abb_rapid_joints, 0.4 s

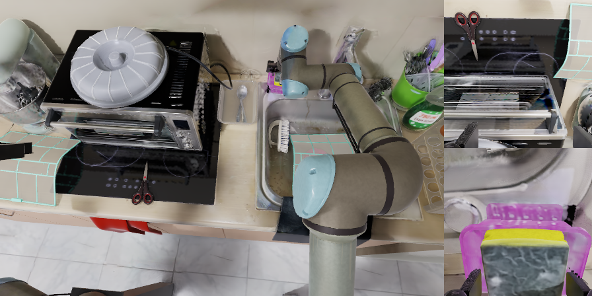R joints 95 -34 53 -132 -96 10, 900 -192 219, 39 -6 -92, 9 100 -3, 80. L joints 73 -127 112 -104 -81 -14, 373 452 573, 48 2 -88, 0 100 2, 87. Camera 185 -32 1038, 41 7 -91, 8 -100 -4
T_ROB_R: MoveAbsJ [95.4,-33.9,53.2,-132.4,-96.5,9.6], vmax, fine, tool0;
T_ROB_R: g_MoveTo 80.1;
T_ROB_L: MoveAbsJ [72.9,-126.6,112.3,-103.7,-81.4,-14.0], vmax, fine, tool0;
T_ROB_L: g_MoveTo 87.2;

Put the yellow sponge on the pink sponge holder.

T_ROB_R: MoveAbsJ [95.6,-39.3,56.5,-130.2,-96.6,9.8], vmax, fine, tool0;
T_ROB_R: g_MoveTo 80.0;
T_ROB_L: g_MoveTo 87.3;
